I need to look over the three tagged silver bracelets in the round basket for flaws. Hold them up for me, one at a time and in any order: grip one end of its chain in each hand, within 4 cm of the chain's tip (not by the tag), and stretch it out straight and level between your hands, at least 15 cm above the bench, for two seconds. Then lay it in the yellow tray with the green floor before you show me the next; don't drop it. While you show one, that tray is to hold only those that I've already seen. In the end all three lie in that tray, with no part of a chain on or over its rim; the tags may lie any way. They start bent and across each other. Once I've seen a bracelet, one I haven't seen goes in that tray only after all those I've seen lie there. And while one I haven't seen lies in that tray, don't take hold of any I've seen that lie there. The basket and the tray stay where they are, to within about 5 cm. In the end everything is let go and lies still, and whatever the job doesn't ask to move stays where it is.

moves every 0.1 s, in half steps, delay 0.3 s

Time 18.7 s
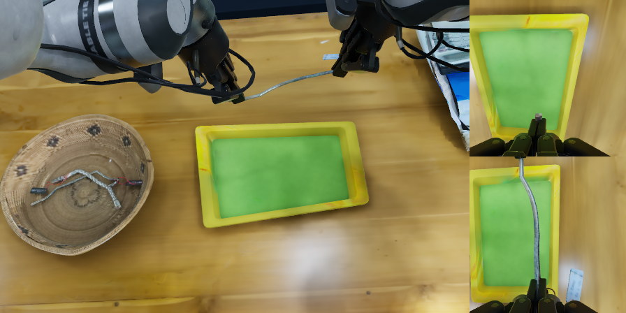C559 R533658381468595503499497600005e602551279 L492664375533594502491501600004e431545276

R511546459493484496494 L476500484
R511546459493484496494 L476500484
R511546459493484496494 L476500484
R511546459493484496494 L476500484
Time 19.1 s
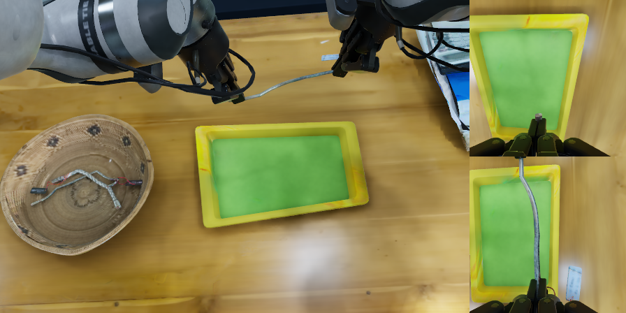C559 R533658381468595503499497600005e602551279 L492664375533594502491501600004e431545276

R511546459493484496494 L476500484
R511546459493484496494 L476500484
R511546459493484496494 L476500484
R511546459493484496494 L476500484
R511546459493484496494 L476500484
R511546459493484496494 L476500484
R511546459493484496494 L476500484
R511546459493484496494 L476500484
R511546459493484496494 L476500484
R511546459493484496494 L476500484
R511546459493484496494 L476500484
R511546459493484496494 L476500484
R511546459493484496494 L476500484
R511546459493484496494 L476500484
R511546459493484496494 L476500484
R509542465495486496494 L474500483500502506496
R508540469494486498494 L474500483
R508540469494488498494 L474500483
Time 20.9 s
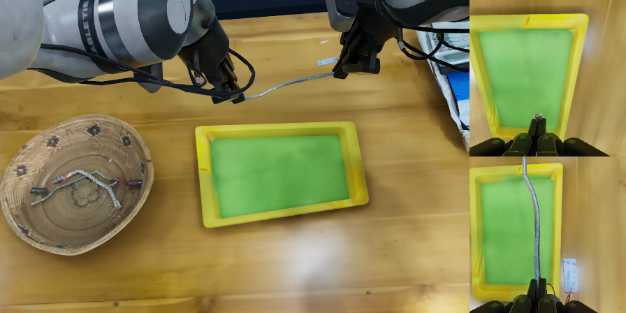C559 R534659381468595502498497600005e602551279 L492664375533594502491501600004e431545276

R508538469494488498494 L474500483
R505538470495488496494 L474500483
R505538470495488496494 L474500483
R505538470495488496494 L474500483
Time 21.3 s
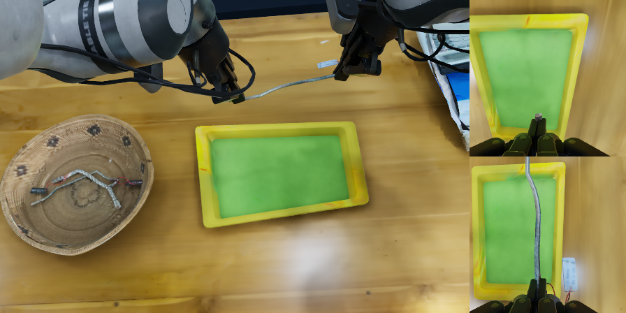C559 R534659380468595501497498600005e602551279 L492664375533594502491500600004e431545275

R505538470495488496494 L474500483
R505538470495488496494 L474500483
R505538470495488496494 L474500483
R505538470495488496494 L474500483
R505538470495488496494 L474500483
R505538470495488496494 L474500483
R505538470497488497494 L474500483
R505536470497490497494 L474500483
R505536470495490496494 L474500483
R505536470495490496494 L474500483
R505536470495490496494 L474500483
R505536470495490496494 L474500483
R505536470495490496494 L474500483
R505536470495490496494 L474500483
R505536470495490496494 L474500483
R505536470495490496494 L474500483
R505536470495490496494 L474500483
R505536470495490496494 L474494483
R505536470495490496494 L474488483
R505536470495490496494 L474486483
R505536470495490496494 L474480483
R505536470495490496494 L474476483
R505536470495490496494 L474478483
R504534474496490499494 L475482481
R503530478496490499494 L475486481
R500528479496492499494 L475488481
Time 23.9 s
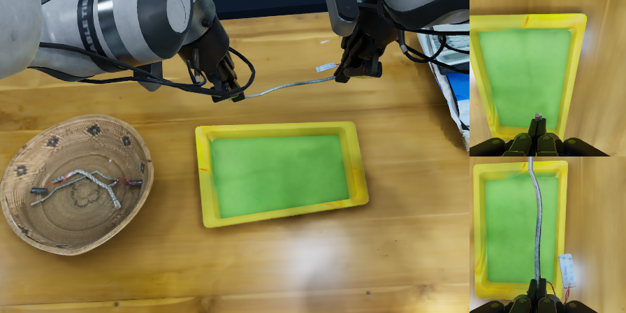C559 R534660379469595500496498600005e603551280 L492663375533595503491500600004e431545275

R500528479496492499494 L475488481
R500526479496492499494 L475488481
R500526479498492499494 L475488481
R500526479498492499494 L475488481
